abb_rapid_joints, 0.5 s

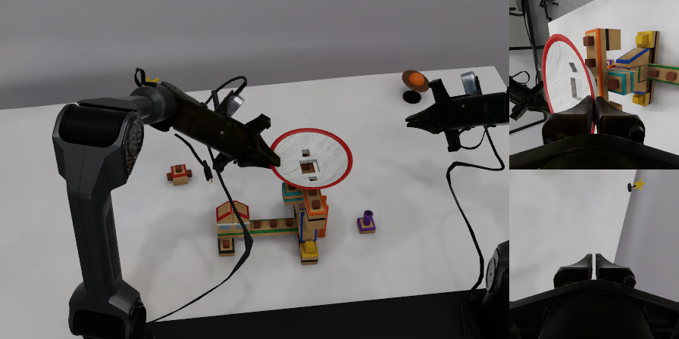R joints -22 113 -57 81 51 -29, 418 -271 168, 51 64 -58, 53 29 80, 4. L joints -20 106 -64 -62 56 23, 296 34 215, -6 -79 -62, 6 61 -79, 3. Camera -489 151 1047, 68 -7 -73, -11 -99 0
T_ROB_R: MoveAbsJ [-22.0,113.2,-57.1,80.7,51.1,-28.9], vmax, fine, tool0;
T_ROB_R: g_MoveTo 3.7;
T_ROB_L: MoveAbsJ [-19.6,106.4,-64.1,-62.2,56.3,23.3], vmax, fine, tool0;
T_ROB_L: g_MoveTo 3.4;

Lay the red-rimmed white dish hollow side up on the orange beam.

T_ROB_R: g_MoveTo 2.8;
T_ROB_L: MoveAbsJ [-19.6,107.8,-63.8,-62.5,56.1,24.9], vmax, fine, tool0;
T_ROB_L: g_MoveTo 0.0;
